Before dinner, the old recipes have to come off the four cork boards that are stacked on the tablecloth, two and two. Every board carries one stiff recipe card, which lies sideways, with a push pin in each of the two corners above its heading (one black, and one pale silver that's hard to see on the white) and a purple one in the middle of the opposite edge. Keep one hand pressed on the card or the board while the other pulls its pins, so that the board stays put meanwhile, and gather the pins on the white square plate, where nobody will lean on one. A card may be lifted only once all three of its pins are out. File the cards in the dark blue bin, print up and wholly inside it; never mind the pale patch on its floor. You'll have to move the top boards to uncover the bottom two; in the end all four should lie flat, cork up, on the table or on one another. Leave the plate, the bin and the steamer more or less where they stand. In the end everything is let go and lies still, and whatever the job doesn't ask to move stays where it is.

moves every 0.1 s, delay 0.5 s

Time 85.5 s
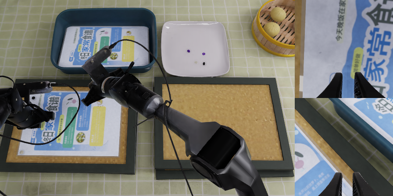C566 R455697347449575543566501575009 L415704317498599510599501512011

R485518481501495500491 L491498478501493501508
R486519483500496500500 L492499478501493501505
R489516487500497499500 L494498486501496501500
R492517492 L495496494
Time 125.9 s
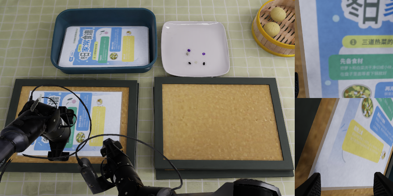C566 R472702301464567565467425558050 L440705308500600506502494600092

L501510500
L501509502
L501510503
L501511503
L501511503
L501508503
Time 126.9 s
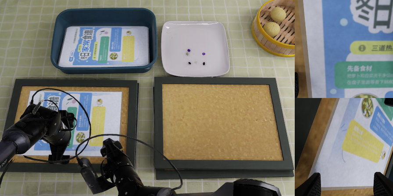C566 R472702301464567565467425558050 L440709307500600505501495600092

L501503503
L501502503
L501502503
L500502504
L500502506
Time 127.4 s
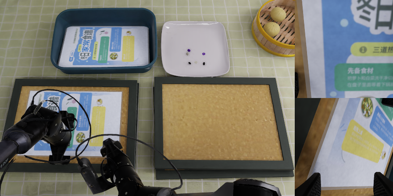C566 R472702301464567565467425558050 L440709307499600504501496600092

L500502509
L501502511
L501502514
L500502515
L500502515
L500502515
L500502515
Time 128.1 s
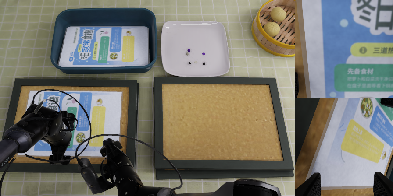C566 R472702301464567565467425558050 L440710307499600504501496600093

L500502517
L500502517
L501502517503500499500
L500502516503501499500
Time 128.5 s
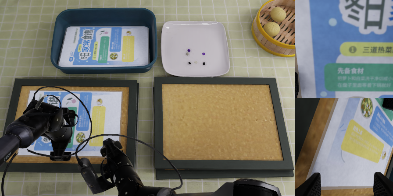C566 R472702301464567565467425558050 L440710309499600503501497600093

L500502516503501500500
L500502515503501500500
L501502515503500500500
L500501512503501500500
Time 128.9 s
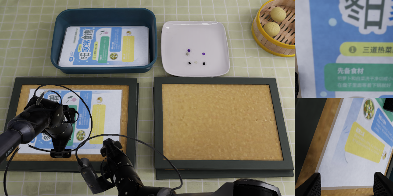C566 R472702301464567565467425558050 L440710311499600502501498600093

L500500508503501500500
L500500507503501500500
L500499508503501500500
L500498508503501500500
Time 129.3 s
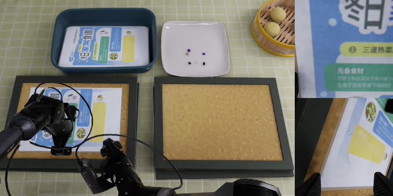C566 R472702301464567565467425558050 L440710313499600502501498600093

L500497508503501500500
L500496509503501500500
L500495510503501500500
L499491511503501500500
L499487510
R497500505 L499484509
R494500511 L498482508
R490501518 L498483505
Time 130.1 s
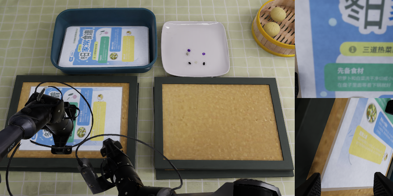C566 R472702301464567565467425558050 L440709314500600503501497600093

R490502521 L498484503
R490502519 L498486502
R492502514 L498488502
R493502511 L498489502
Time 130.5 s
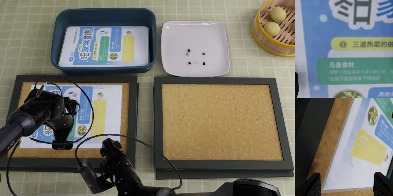C566 R471702302464566566467425558050 L441707317500600506500494600093

R494503509 L498491501
R495503508 L498491501
R495502507 L498492500
R495502507 L498491501
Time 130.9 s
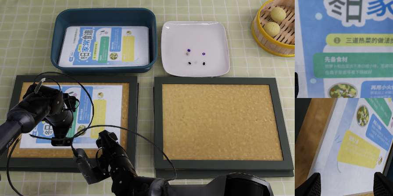C566 R468702309465566567467425557050 L441704318500600505500495600093

R495502507 L498491501
R496502506 L498491501
R498502503 L498492500
R499502501 L498492500
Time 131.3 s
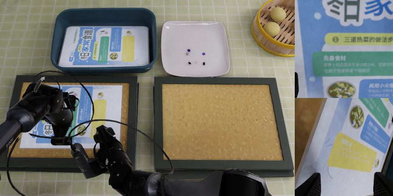C566 R467702312464566567467425557050 L441704319500600505500495600093

R499502500 L498492500
R499502500 L498494500
L498497500
hold
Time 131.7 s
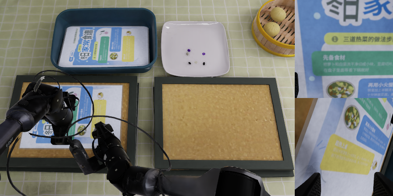C566 R466702314465566567467425557050 L441703319500600505500495600093

hold
hold
hold
hold
